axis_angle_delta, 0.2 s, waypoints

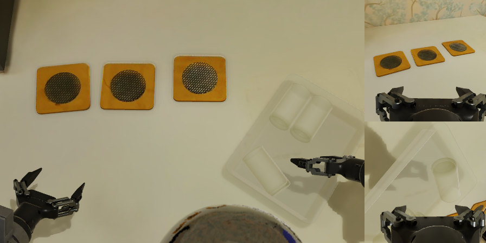R 400 -238 93, 40 55 -74, -28 84 47, 96. L 302 315 157, 79 -24 -57, -27 -96 3, 103. Camera 21 34 1128, 40 3 -91, 6 -100 0

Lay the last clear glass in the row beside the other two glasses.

right position: -3.9 2.1 -0.2; rotation: -0.01 -0.40 0.91 12.4; gripper: 9.8
